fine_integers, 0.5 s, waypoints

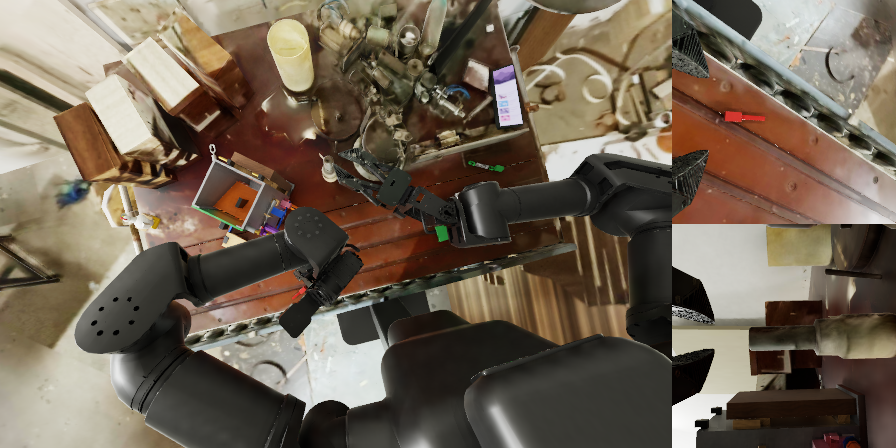R 432 98 195, 71 70 -13, -70 72 3, 25. L 134 259 75, -25 42 -87, 86 50 -1, 66. Camera 288 136 700, 1 1 -100, -25 -97 -1
43224,9822,19506,-6294,16152,6018,2530,13425,25944,7512,-13393,-23181,-3341,6604

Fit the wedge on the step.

43223,9823,19506,-6294,16158,6012,2642,13239,26366,6023,-14121,-22543,-3579,6319
